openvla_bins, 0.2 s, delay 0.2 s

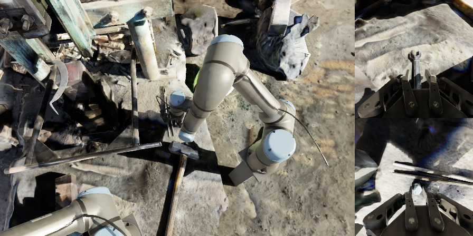R 2 31 1375, 1 43 90, -35 -85 40, 32. L -408 488 1168, 34 -8 94, 83 49 -26, 48. Camera 1520, 0 -42 -91

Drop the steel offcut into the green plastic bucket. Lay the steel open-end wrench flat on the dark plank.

128 128 129 128 129 128 0 129 127 128 128 128 128 0
